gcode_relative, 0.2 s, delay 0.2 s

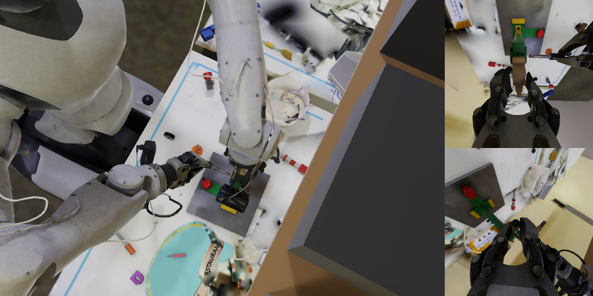R 344 -43 199, 39 66 -64, -3 70 71, 15. L 446 -15 248, -1 0 -100, -100 -3 1, 27. Camera 508 -254 1199, -13 26 -96, 90 44 0

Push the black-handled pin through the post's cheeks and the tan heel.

T1 G91 G1 X0.0 Y0.0 Z0.0 A0.0 B0.0 C0.0 S0.0
T2 G91 G1 X0.1 Y0.2 Z-5.4 A0.0 B0.0 C0.0 S0.0
